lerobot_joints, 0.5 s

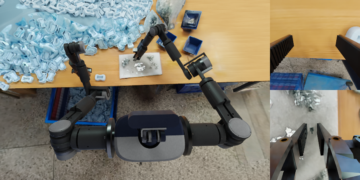R joints -19 103 55 -32 46 89 -60, 594 41 36, 0 34 -94, 100 0 0, 19. L joints -130 -104 88 -102 23 144 9, 456 430 42, -6 3 -100, 2 -100 -3, 75. Camera 2 58 1090, 30 -1 -95, -3 -100 0
{"right_j1.pos": -18.8, "right_j2.pos": 102.9, "right_j3.pos": 55.1, "right_j4.pos": -31.6, "right_j5.pos": 46.3, "right_j6.pos": 89.4, "right_j7.pos": -59.8, "right_grip.pos": 25, "left_j1.pos": -129.6, "left_j2.pos": -103.9, "left_j3.pos": 88.2, "left_j4.pos": -102.4, "left_j5.pos": 22.7, "left_j6.pos": 144.1, "left_j7.pos": 9.0, "left_grip.pos": 100}

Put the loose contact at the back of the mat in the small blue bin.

{"right_j1.pos": -16.7, "right_j2.pos": 104.8, "right_j3.pos": 56.5, "right_j4.pos": -24.2, "right_j5.pos": 46.2, "right_j6.pos": 87.8, "right_j7.pos": -66.9, "right_grip.pos": 24, "left_j1.pos": -129.6, "left_j2.pos": -103.9, "left_j3.pos": 88.2, "left_j4.pos": -102.4, "left_j5.pos": 22.7, "left_j6.pos": 144.1, "left_j7.pos": 9.0, "left_grip.pos": 100}
